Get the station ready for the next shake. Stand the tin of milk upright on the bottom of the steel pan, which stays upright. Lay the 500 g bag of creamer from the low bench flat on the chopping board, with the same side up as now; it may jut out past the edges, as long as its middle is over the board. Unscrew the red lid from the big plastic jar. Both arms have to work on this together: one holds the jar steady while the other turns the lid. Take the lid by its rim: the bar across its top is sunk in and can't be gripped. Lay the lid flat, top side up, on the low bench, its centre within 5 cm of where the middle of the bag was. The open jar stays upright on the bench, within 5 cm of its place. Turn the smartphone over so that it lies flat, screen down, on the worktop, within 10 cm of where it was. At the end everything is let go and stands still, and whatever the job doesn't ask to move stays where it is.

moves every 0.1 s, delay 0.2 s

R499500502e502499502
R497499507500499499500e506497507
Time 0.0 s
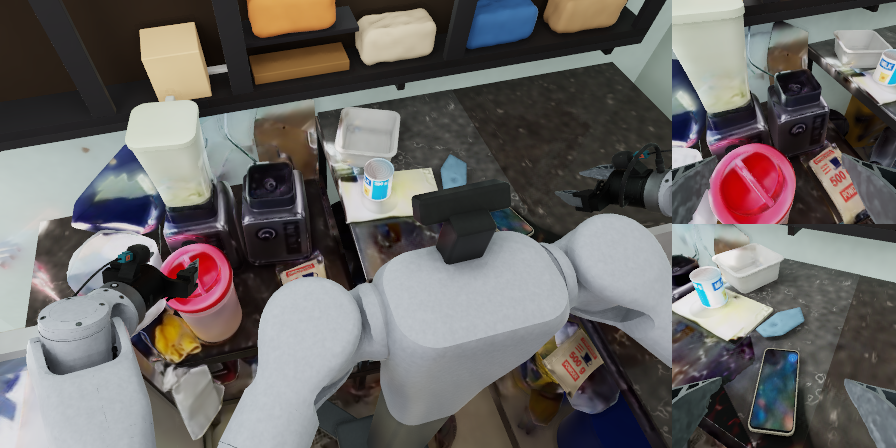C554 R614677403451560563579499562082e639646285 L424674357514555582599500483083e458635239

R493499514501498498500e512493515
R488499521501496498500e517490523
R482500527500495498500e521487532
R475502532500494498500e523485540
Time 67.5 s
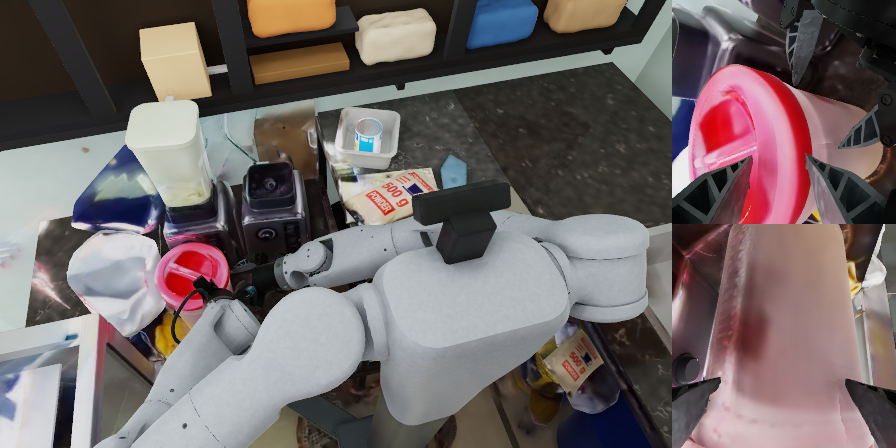C554 R429748381411546500500501400083e552677374 L426732370464566566556572459035e433650262

R500500498 L508504502503496496500
R500500498 L507504502503496496500
R500500498 L506504502502496496500
R500500498 L505504501502497497500
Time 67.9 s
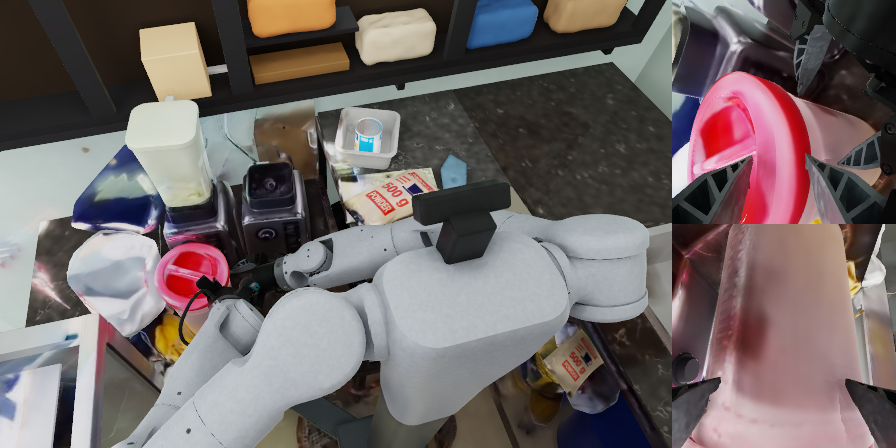C554 R429748380411546500500500400083e552677374 L428732372462563568561572467035e435654261

L504502499500499498520
L502501498499500499520
L501498498499500500511
R502502505 L501496500
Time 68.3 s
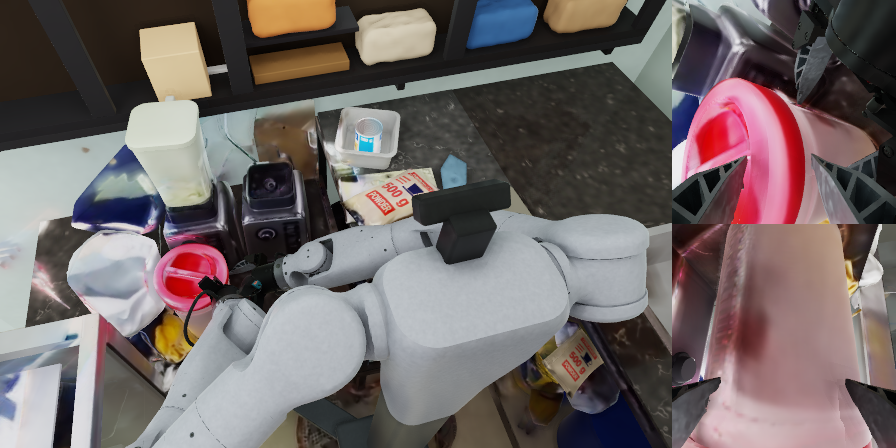C554 R428747379411545499501500400083e552677374 L429733372462563567564571470048e437657261

R502502505 L502496500
R502502505 L501496500
R502502504 L501496500500501500500
R502502503 L501496500
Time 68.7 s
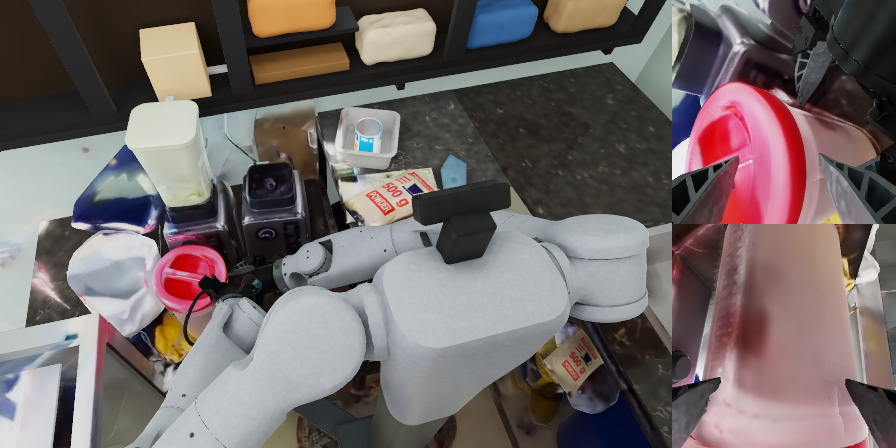C554 R428747378411545499501500400083e552677374 L429731372462563567564571470053e437656261

R501501503 L501496500499501500500
R501501502 L501495501
L501495501
L501497500
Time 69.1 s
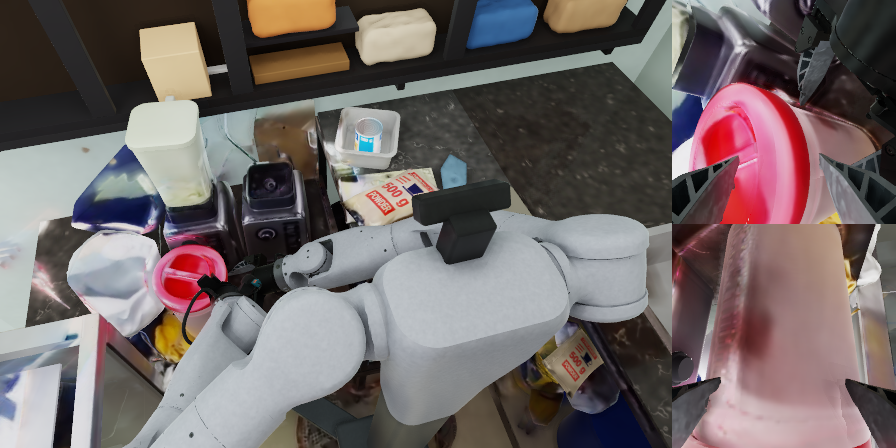C554 R428748379411545499501500400083e552677374 L429730372462564567563571468053e436655260

hold
hold
hold
hold
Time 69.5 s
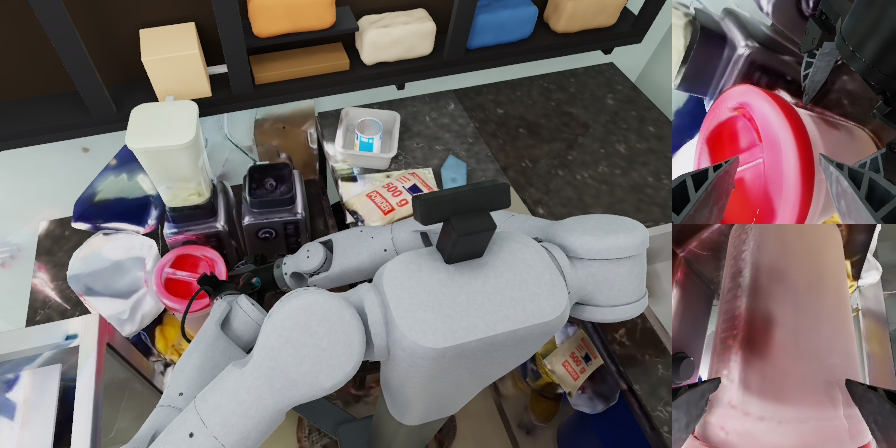C554 R429748379411546499501500400083e552677374 L429729372462564567563571468053e436654260

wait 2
R499500500 L497500495497504502480
R498500500 L494500490494508504480
R498500499 L491500488493509505488
R498499498 L494500492496505503500
R498500499 L493500492496506504500
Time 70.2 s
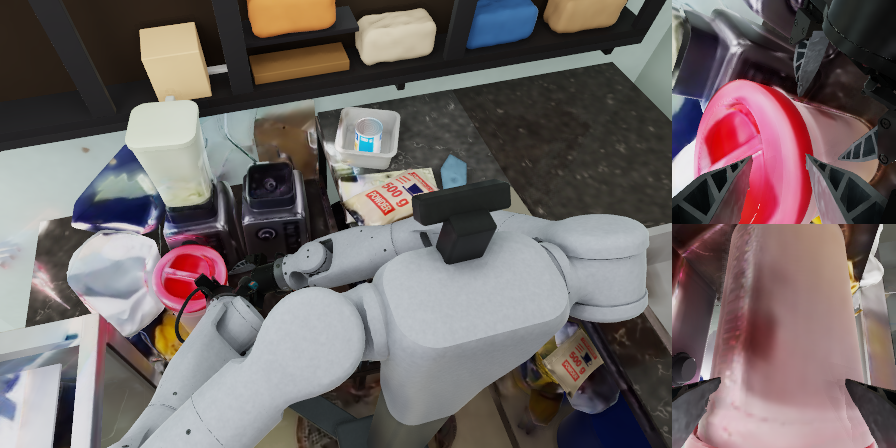C554 R428748380411546500501500400083e552677374 L428729370465566566559571460035e435650260

R497500499 L492501491494509506500
R497500498 L490501490494508506500
R498500498 L488501490494508507500
L486501490494509508500
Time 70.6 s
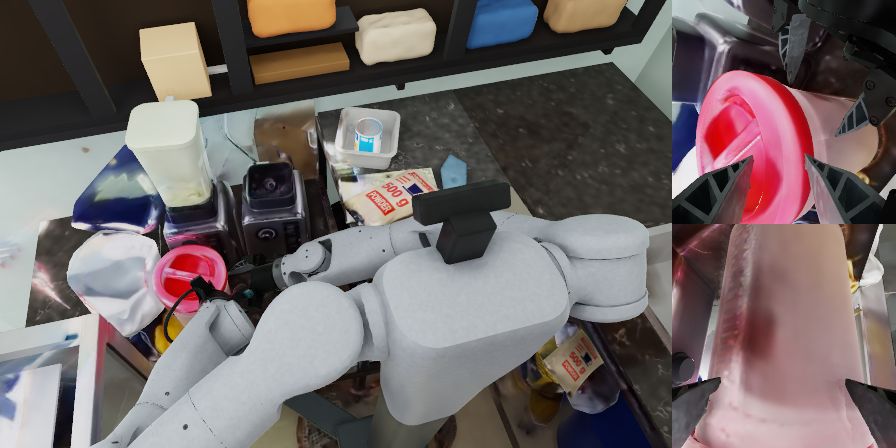C554 R428748380411546499501500400083e551677373 L425729366467569565549571450034e433643260

L488501492495508507500
L488501492495508507500
L486501493495510508500
L487501494496508508500
